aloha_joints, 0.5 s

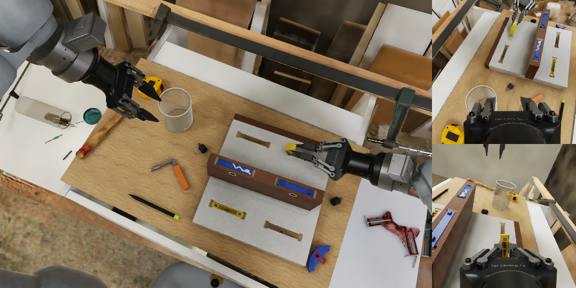R joints -108 -53 58 93 95 22 -52, 486 -38 464, 4 89 -45, 97 7 24, 12. L joints 64 58 -26 -92 -91 19 78, 400 261 573, 20 -49 -85, -93 -38 0, 47. Camera 167 18 1161, 34 15 -93, 42 -91 0
[1.113, 1.017, -0.449, -1.613, -1.583, 0.339, 1.369, 0.46, -1.881, -0.931, 1.012, 1.625, 1.653, 0.388, -0.916, 0.12]

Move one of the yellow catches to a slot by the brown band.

[1.113, 1.017, -0.449, -1.613, -1.583, 0.339, 1.369, 0.47, -1.908, -0.953, 1.021, 1.581, 1.716, 0.333, -0.989, 0.06]
